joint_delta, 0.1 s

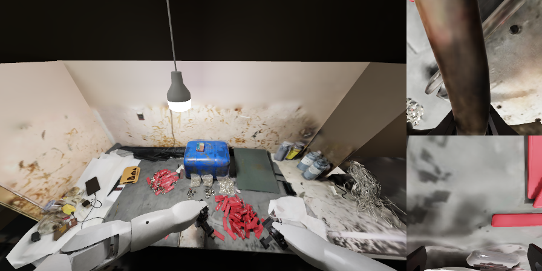R joints -11 -58 60 98 59 -24 63, 370 -378 56, 17 -34 -92, 88 47 -1, 89. L joints 38 35 -84 -90 -46 11 68, 433 81 67, 7 6 -100, -62 79 0, 26. Torso joints -60. Base. Camera 153 61 940, 81 0 -58, 0 -100 0

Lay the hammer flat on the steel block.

R499509510487517504492500 L510516487492502425484490 B500500500
